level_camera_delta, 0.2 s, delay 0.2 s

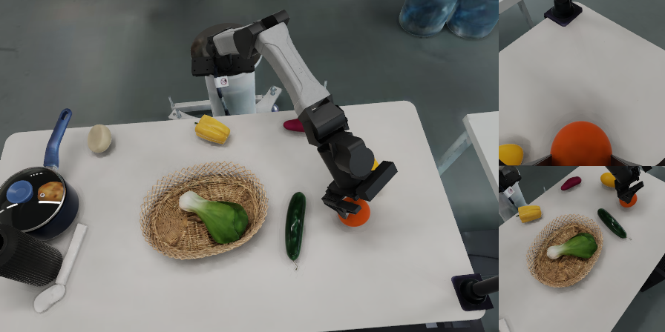R 212 824 317, 49 72 -49, -71 1 -70, 63. Camera 879, -4 89 46, 100 4 0

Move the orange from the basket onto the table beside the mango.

R500500500500500500511
